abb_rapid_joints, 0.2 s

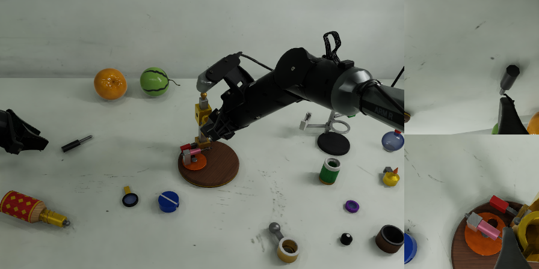R joints 22 130 -108 33 41 -51, 505 -2 107, 38 54 -75, 82 -57 0, 30. L joints 21 130 -102 -46 59 -88, 516 347 61, 41 -49 -77, 76 65 -1, 33. Camera 18 28 527, 74 -2 -67, -1 -100 1
T_ROB_R: MoveAbsJ [22.3,130.4,-107.7,32.7,40.7,-51.4], vmax, fine, tool0;
T_ROB_R: g_MoveTo 29.8;
T_ROB_L: MoveAbsJ [20.8,130.2,-102.3,-45.7,59.4,-88.1], vmax, fine, tool0;
T_ROB_L: g_MoveTo 33.0;

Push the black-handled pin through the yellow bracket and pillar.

T_ROB_R: g_MoveTo 0.0;
T_ROB_L: MoveAbsJ [18.5,133.0,-103.1,-46.6,56.5,-88.1], vmax, fine, tool0;
T_ROB_L: g_MoveTo 33.4;
